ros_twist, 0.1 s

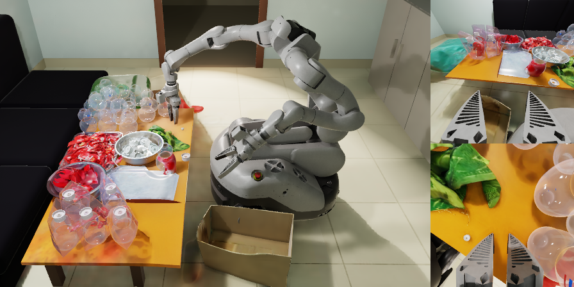R 533 -381 313, 0 0 -100, 50 -86 0, 37. L 334 268 450, 75 0 -66, 0 -100 0, 118. Camera 482 1571 1470, -8 -82 -56, -99 10 0

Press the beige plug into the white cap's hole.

right_twist: {linear: {x: -0.032, y: 0.035, z: 0.043}, angular: {x: 0.00, y: 0.00, z: 0.00}}
right_gripper: {position: 0.037}
left_twist: {linear: {x: 0.000, y: 0.000, z: 0.000}, angular: {x: 0.00, y: 0.00, z: 0.00}}
left_gripper: {position: 0.118}
